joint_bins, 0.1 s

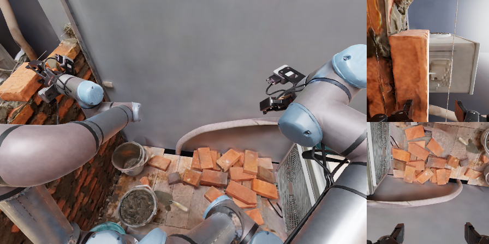R joints 44 -126 110 -94 -70 -41, 375 -302 1015, 47 1 -88, 1 100 2, 88. L joints 87 -74 109 -212 -23 87, 564 592 1038, 44 90 -3, 0 3 100, 65. Camera -57 -14 1493, 63 3 -78, 1 -100 -3

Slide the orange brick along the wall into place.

128 128 128 128 128 128 255 122 124 128 133 134 127 188
